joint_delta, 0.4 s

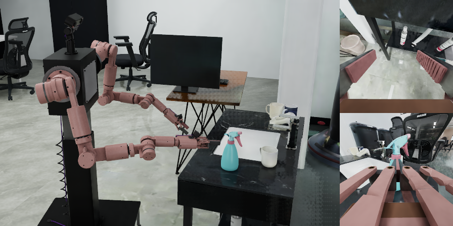R joints -78 81 91 -84 39 13 -22, 729 -239 138, 95 29 -12, 30 -95 0, 0. L joints -81 -99 95 -100 18 44 -25, 574 439 -93, 73 0 -68, 0 -100 0, 81. Torso joints 135. Base. Camera 648 -1943 902, -7 94 -34, 100 8 0

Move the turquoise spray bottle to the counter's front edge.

R531674607552349471448568 B500500500
